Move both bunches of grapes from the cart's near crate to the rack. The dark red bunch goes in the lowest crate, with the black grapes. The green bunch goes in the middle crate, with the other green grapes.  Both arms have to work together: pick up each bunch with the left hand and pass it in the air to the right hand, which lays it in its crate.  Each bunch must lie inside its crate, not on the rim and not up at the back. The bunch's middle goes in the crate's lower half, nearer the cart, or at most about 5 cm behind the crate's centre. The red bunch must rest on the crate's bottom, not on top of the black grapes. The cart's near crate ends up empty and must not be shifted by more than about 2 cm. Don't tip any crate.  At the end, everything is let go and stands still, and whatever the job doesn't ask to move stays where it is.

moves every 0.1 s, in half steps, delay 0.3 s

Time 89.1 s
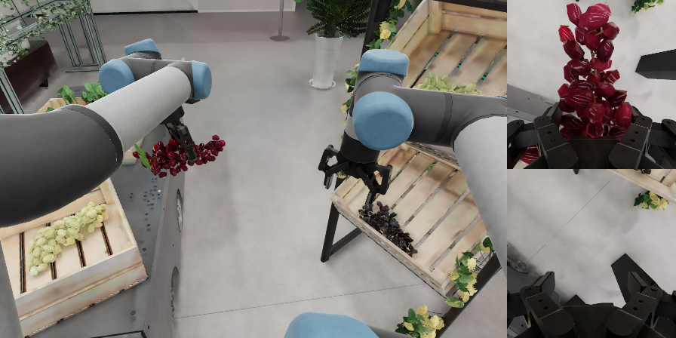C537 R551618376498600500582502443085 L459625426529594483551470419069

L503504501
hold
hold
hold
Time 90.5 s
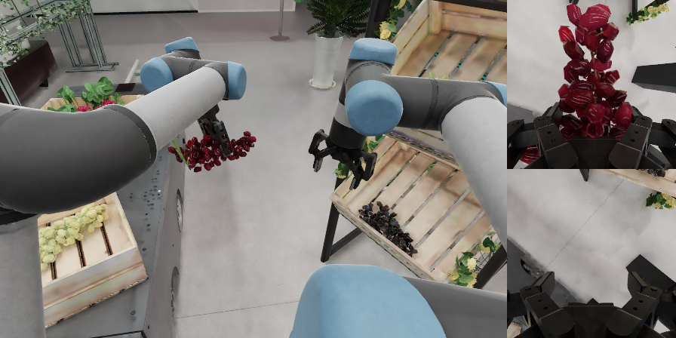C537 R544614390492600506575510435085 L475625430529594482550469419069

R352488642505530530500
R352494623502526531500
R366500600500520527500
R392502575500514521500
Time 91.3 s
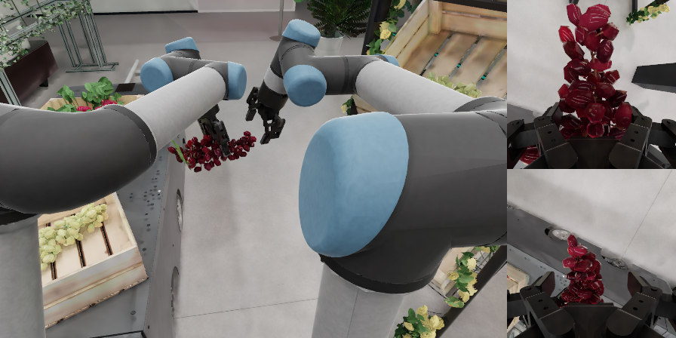C537 R498610435466592519543534416085 L475625430529594482550469419069

hold
hold
R485538513
R459612528500496500500
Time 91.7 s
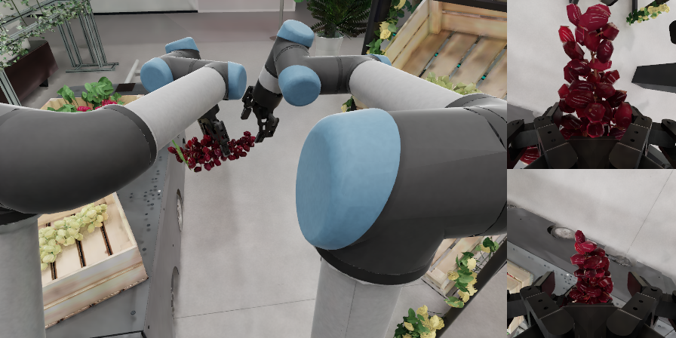C537 R496611437465592519542534416085 L475625430529594482550469419069

R448644529
R467596515
R490530501
hold
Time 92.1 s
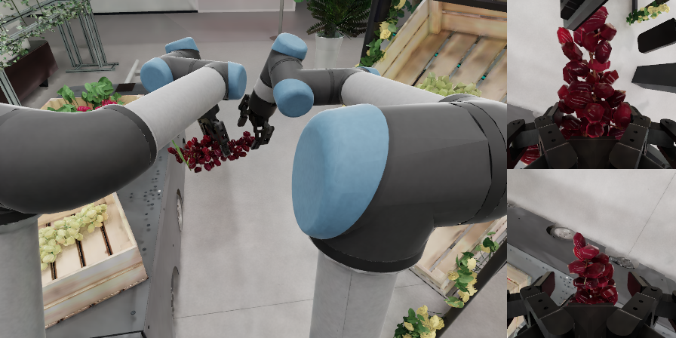C537 R492622440465591519543534416085 L475625430529594482550469419067

hold
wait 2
R502500499499500498460
R502500499499500498460
R500498500500500500460
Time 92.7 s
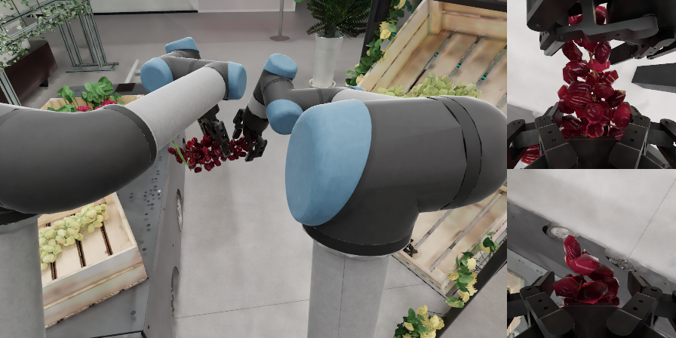C537 R489629441464592519543534417085 L475625430529594482550469419067

R500498500500500500460
R500500500500500500460
R500500500500500500460
R498498501500500500460
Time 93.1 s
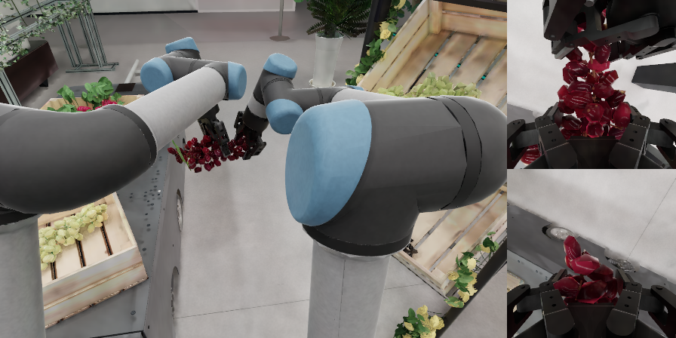C537 R489629441465592519543534416056 L475625430529594482550469419067

R500500500500500500460
R500500500
R498500501
R497498499
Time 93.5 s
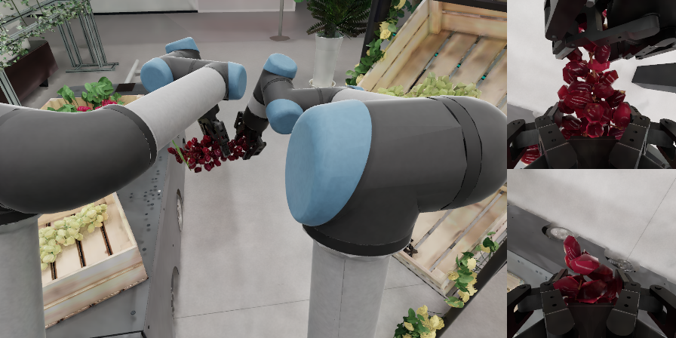C537 R489629441465592519543534416055 L475625430529594482550469419067

R500498500
R500500500 L500498500500500500518
R498498501 L500498500502500499518
R498498501 L500498500502500499518
L500498500500500500513
L497496499
L497496499
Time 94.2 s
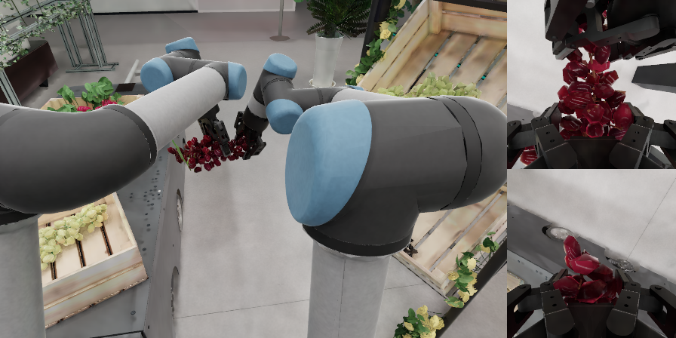C537 R489629441465592519543534416055 L475625431530594483550469419078

L490478503
L485458507
L473424515
L468406519
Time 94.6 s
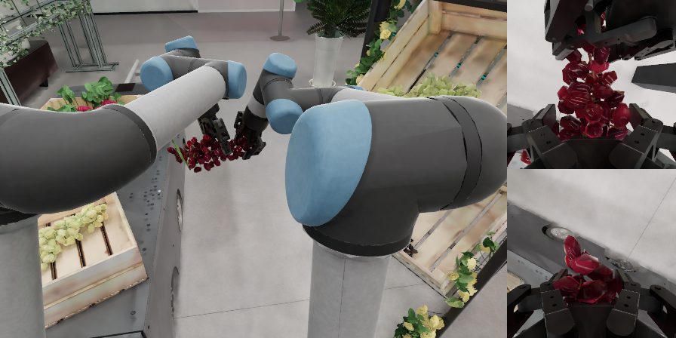C537 R489629441465592519543534416055 L475624431530594482550469419085

L461390521
L459388522
L471430515
L487474506
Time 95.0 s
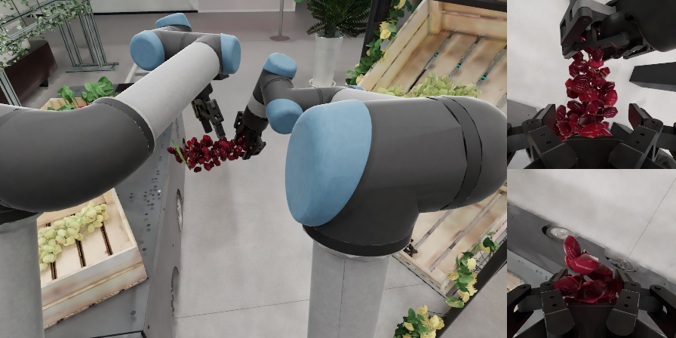C537 R489629441465592519543534416055 L471610433530594482550469419085

L498504501
L498504501
L498504501
L497504499
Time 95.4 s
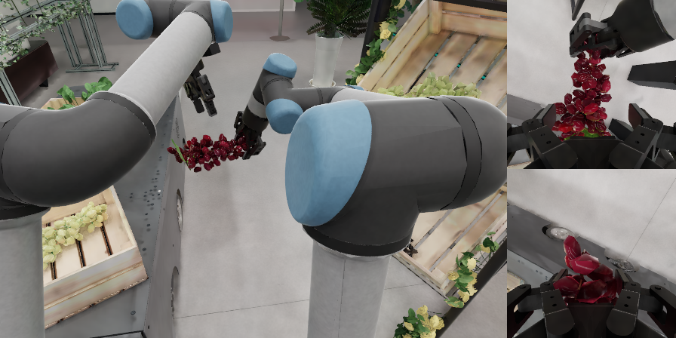C537 R489629441465592519543534416055 L467598435530594482550469419085

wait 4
R509502501
R535508505503508497490
R576514509507520496490
R616520509512532492490
R651524506516542491490
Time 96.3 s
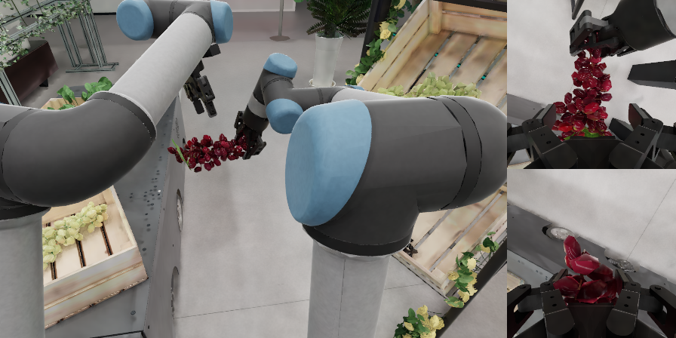C537 R490629441465592519543534416055 L467598435529594482550469419085

R677528496519550488490
R699528480523556486490
R712528461525562486490
R718526439525566486490
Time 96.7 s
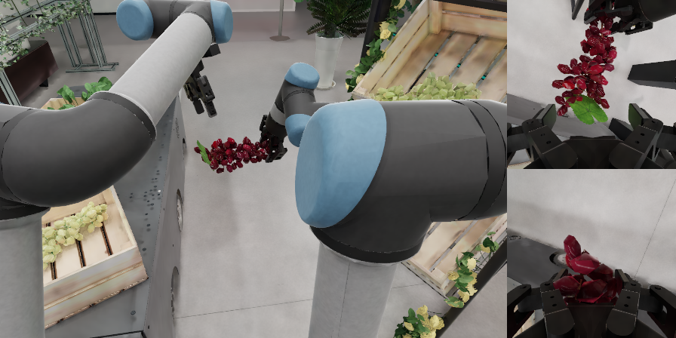C537 R512634443475591532527539412055 L467598435530594482550469419085

R714524415527570485490
R703520393527570485490
R687516375529570485490
R664514363527568485490
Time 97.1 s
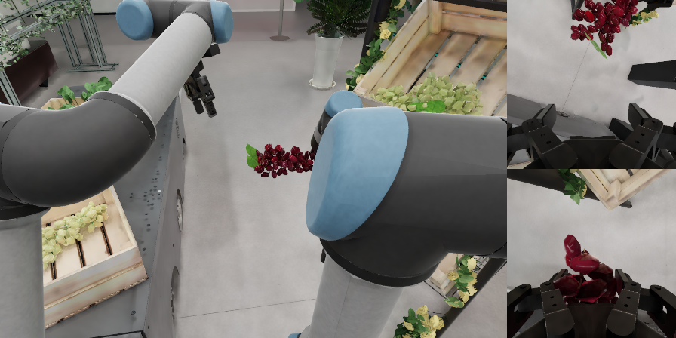C537 R551639435500586551496551414055 L467598435530594482550469419085

R639510357527564485490
R610508360525558488490
R586506369524550488490
R563504388518542490490
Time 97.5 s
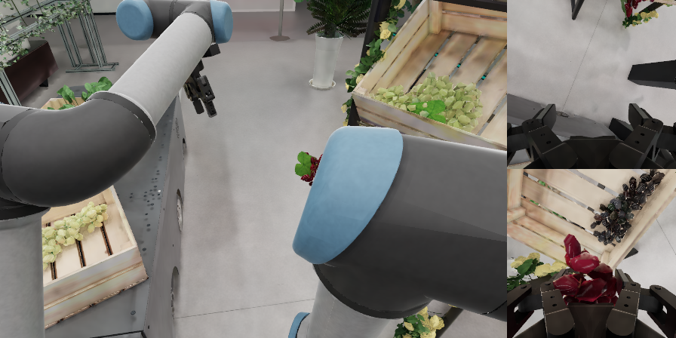C537 R584642413533575558467566433055 L467598435530594482550469419085

R541502413514532491490
R522502445509520495490
R509502474503508497490
R501500491
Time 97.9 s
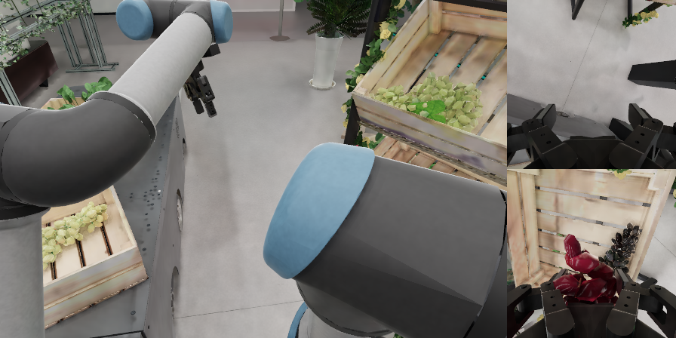C537 R599643390555564554455577455055 L467598435530594482550469419085

hold
hold
hold
hold
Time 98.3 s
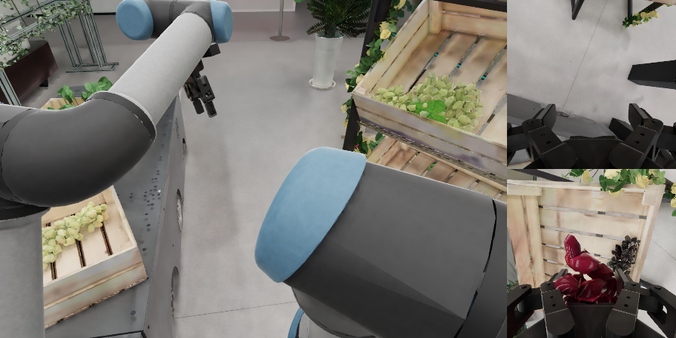C537 R601644386559562552454579459055 L467598435530594482550469419085

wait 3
R506500504
R523502520500502500490
R546508540500504500490
R570518562500506500490
R589530574502508499490
R604546582502510499490
R612566582500510500490
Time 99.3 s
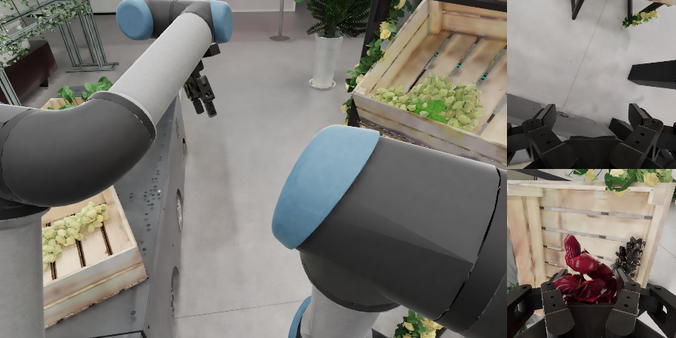C537 R606645390560562551453579460055 L467598435530594482550469419085

R615584577500510500490
R612596567500508500490
R601600554500508500490
R584594540500506500490
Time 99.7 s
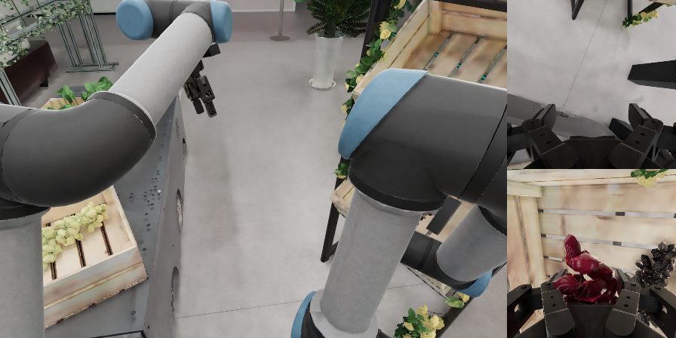C537 R625654404563561547451579463055 L467598435530594482550469419085

R561580527500506500490
R538552515
R519524507
R507506502
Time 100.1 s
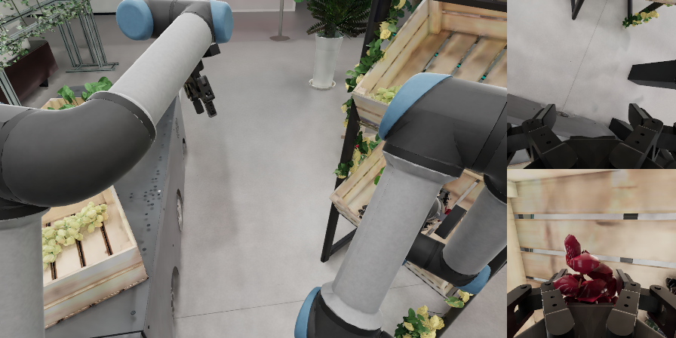C537 R642671414565561544449579465055 L467598435530594482550469419085

hold
hold
hold
hold
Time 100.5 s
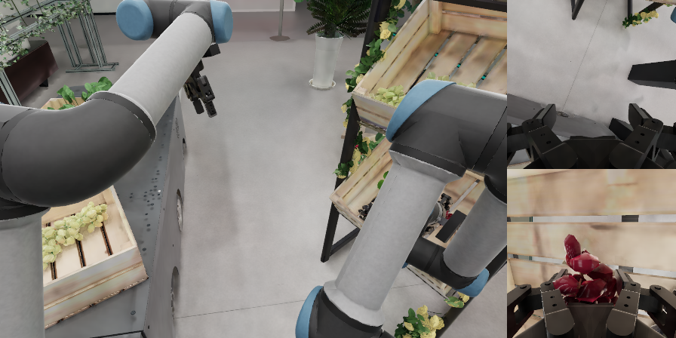C537 R645676415566561544449579466055 L467598435530594482550469419085

R503502501
R503504503
R505504503
R504504501
R503504501
R503504501
R503506503
R503504503
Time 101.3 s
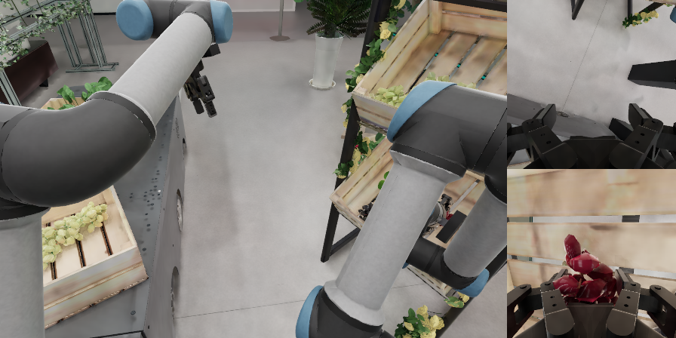C537 R646677415566561544449579466055 L467598435530594482550469419085

R503504503
R503504501
R503506501
R503506501
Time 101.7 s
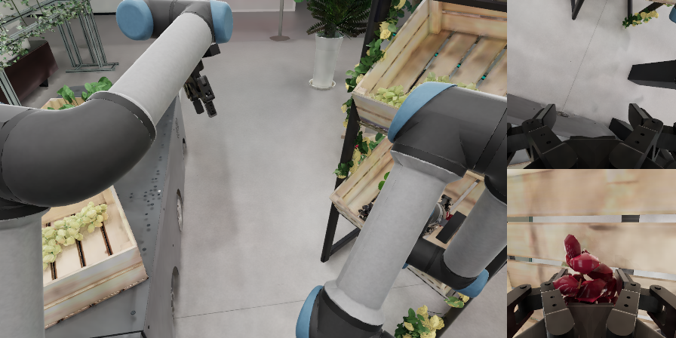C537 R647678416566561544449579466055 L467598435530594482550469419085

R503504501
R504504501
R505504503
R505504503
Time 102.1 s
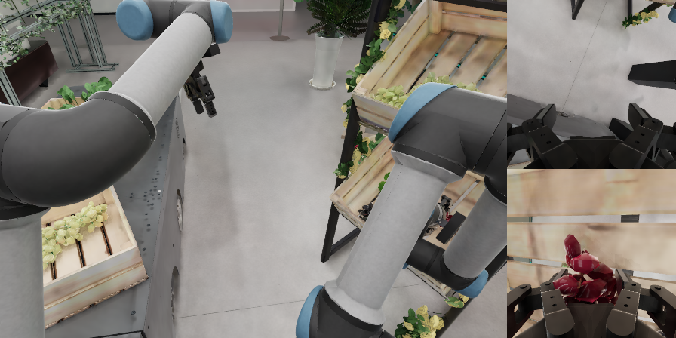C537 R647679416566561544449579466055 L467598435530594482550469419085

R503504503
R503504501
R503504501
R503504501
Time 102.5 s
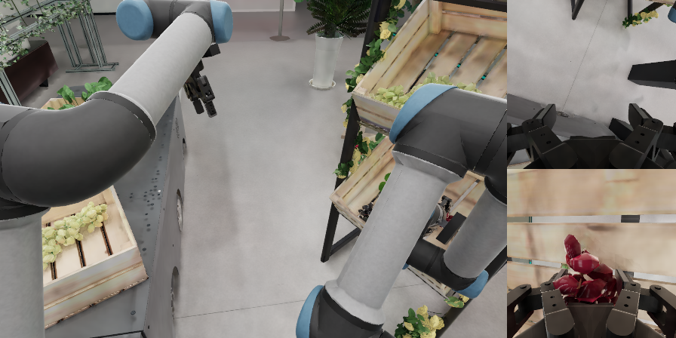C537 R648679416566561544449579466055 L467598435530594482550469419085

R503506503
R503504501
hold
hold
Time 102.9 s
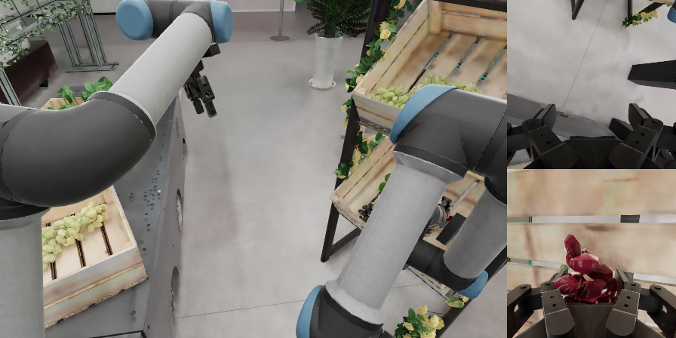C537 R648680416566561544449579466055 L467598435530594482550469419085

hold
hold
R500500500500500500530
R500500500500500500530
R499498498500500500530
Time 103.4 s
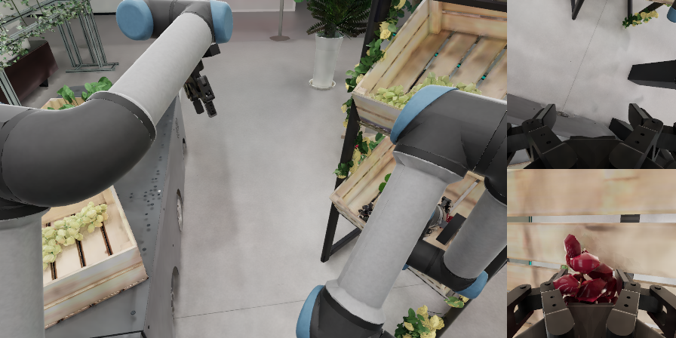C537 R648681416566561544449579466055 L467598435530594482550469419085

R499498498500500500524
R499498498500500500512
R497498499
R492492494
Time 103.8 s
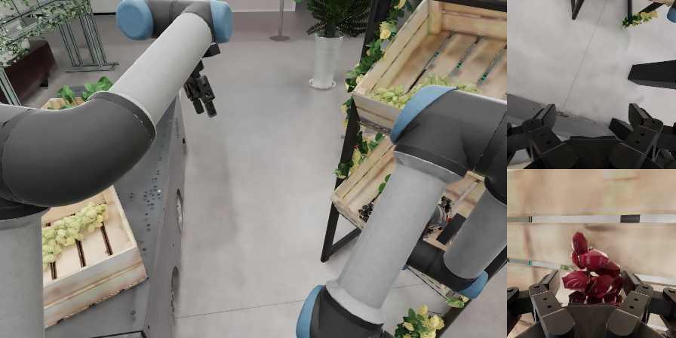C537 R648681416566561544449579466079 L467598435530594482550469419085

R487486492
R474472483
R464464478
R455454472
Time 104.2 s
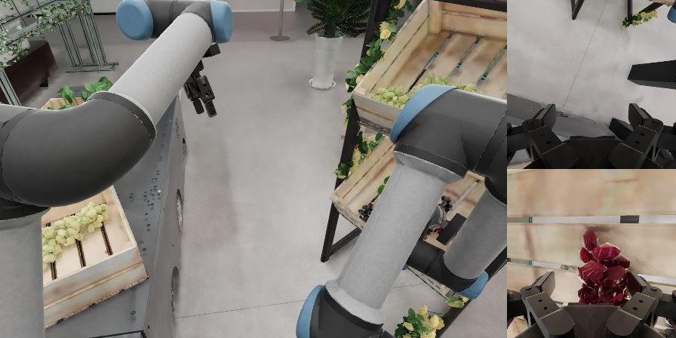C537 R647680416566561544449579466085 L467598435530594482550469419085

R452452469
R437436459
R423422451
R415412445
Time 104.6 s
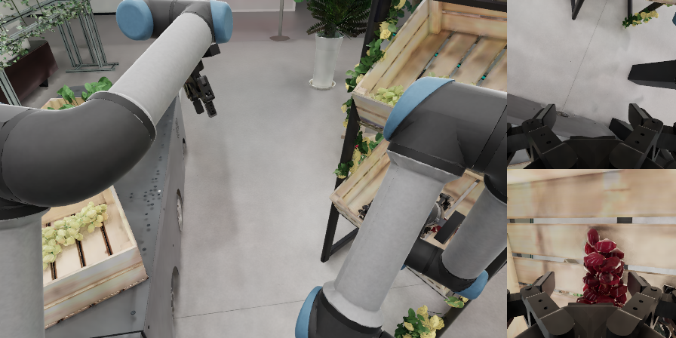C537 R641673412566561544449579466085 L467598435530594482550469419085

R415412445
R415414445
R415414445
R447448467
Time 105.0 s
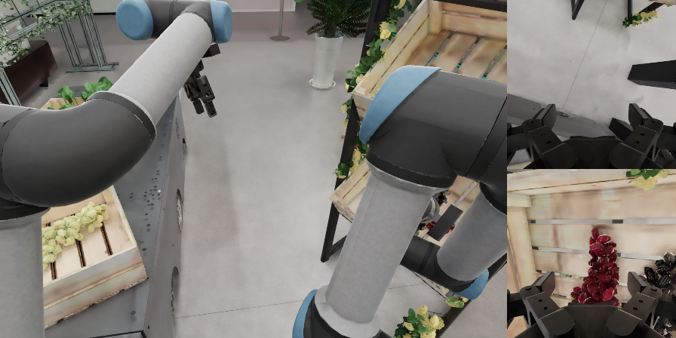C537 R628659403566561544449579466085 L467598435530594482550469419085

R477478486
R498504501
hold
hold
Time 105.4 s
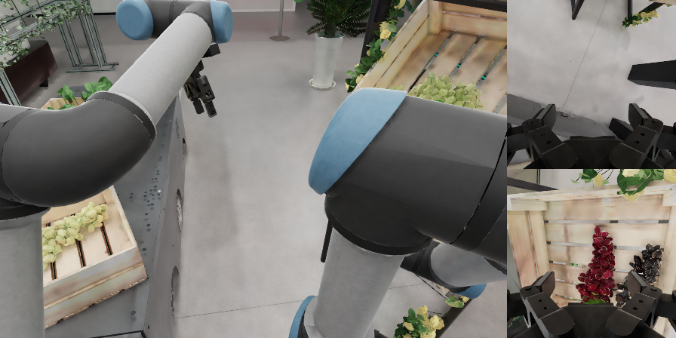C537 R616645395566561544449579466085 L467598435530594482550469419085

hold
L486504502500496500500
L451518503501488504500
L396538502503476510500
L343558494505464515500
L300574480504454520500
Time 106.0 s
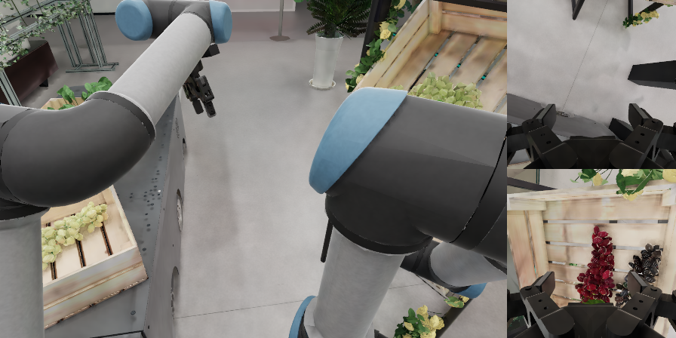C537 R615646395566561544449579466085 L465599435530594483551469420085

L270586458505446522500
L253596430505440523500
L248600400506436525500
L255600373504434526500
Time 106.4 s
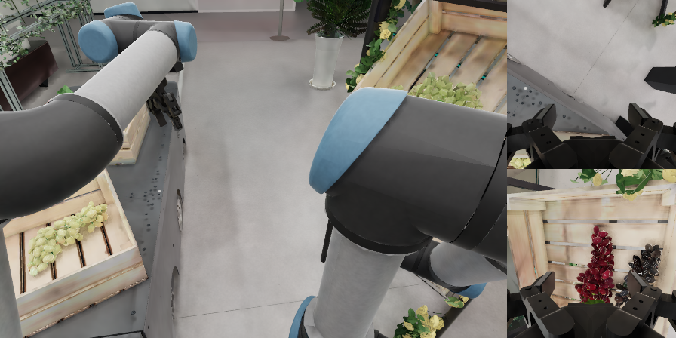C537 R615646395566561544449579466085 L435610433523597492571477434085

L274598352504434526500
L304592340504438524500
L337582340503444522500
L373568354502454518500
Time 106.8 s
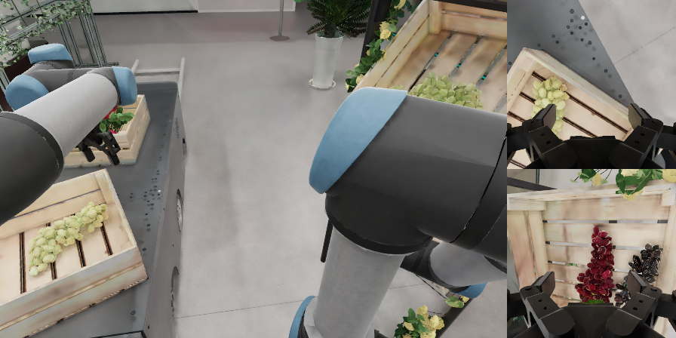C537 R615646395566561544449579466085 L389629414508600501594493467085

L410550382502464514500
L448532424501478508500
L479514469501490502500
L496504493
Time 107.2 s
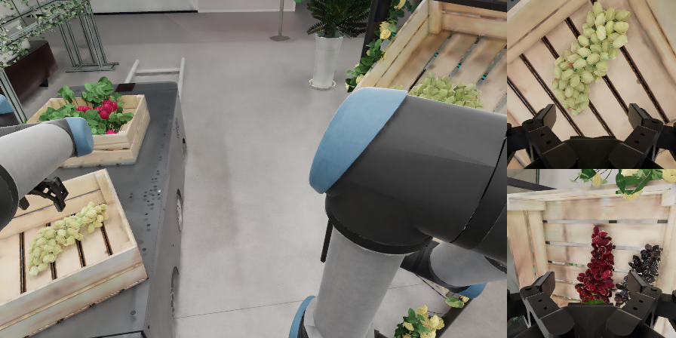C537 R615646395566561544449579466085 L361643386494600503600506501085

hold
hold
hold
L492532507500508500500
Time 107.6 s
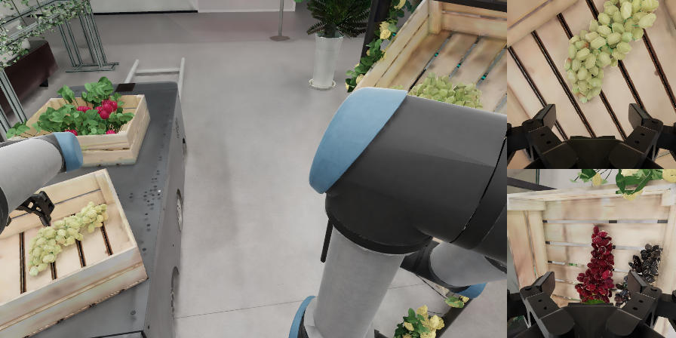C537 R615646395566561544449579466085 L356646379491600503599508508085

L471600515500524500500
L455660517500538500500
L461650508500536500500
L481582500500520500500
L496524499
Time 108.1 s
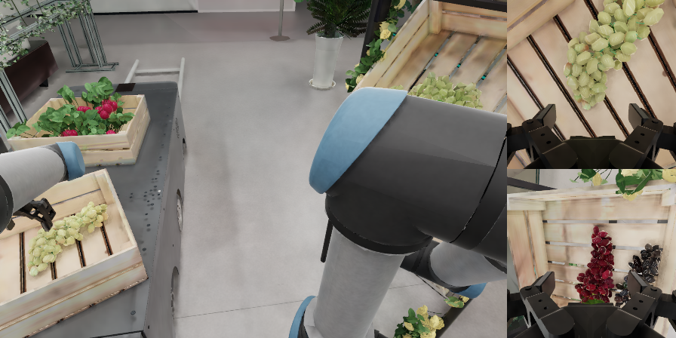C537 R615646395566561544449579466085 L353656381491600505600509499085

L502504499
L502504499
hold
hold
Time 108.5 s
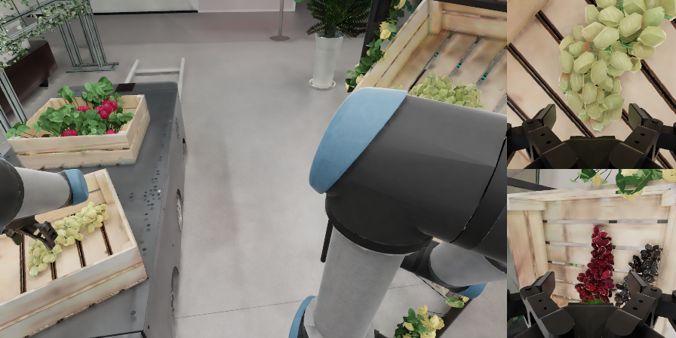C537 R615646395566561544449579466085 L349670382492600506599509487085

hold
L500510500
L500518500
L500516500
L500516500
L500516500
L500520500
L500516500
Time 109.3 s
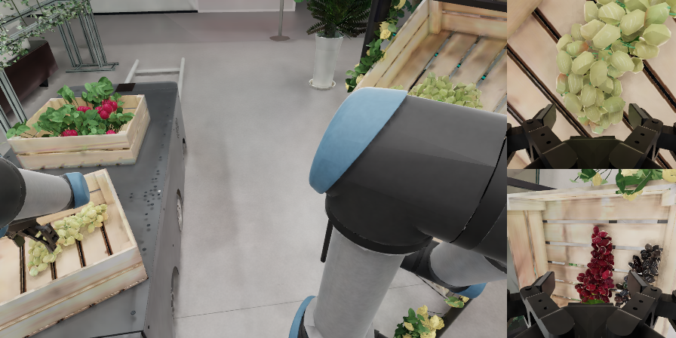C537 R615646395566561544449579466085 L349672382492600506599509487085

L500516500
L500514500
L500514500
L498512501
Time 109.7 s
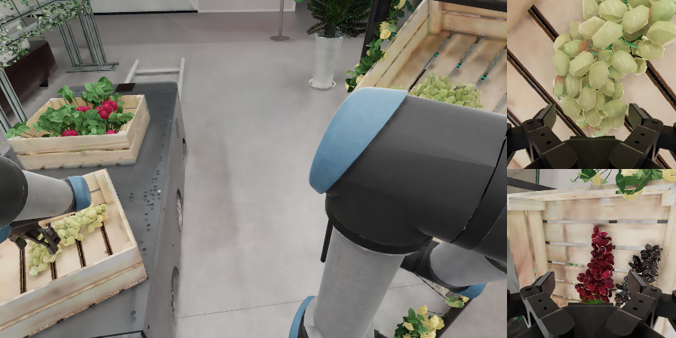C537 R615646395566561544449579466085 L349675382492600506599509487085

L497512499
L499510498
L500508500
L500508500
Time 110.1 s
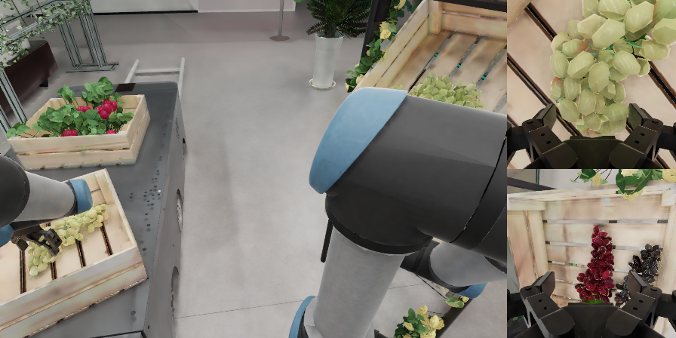C537 R615646395566561544449579466085 L349677382492600506599509487085

L500508500
L500506500
L500506500
L500508500
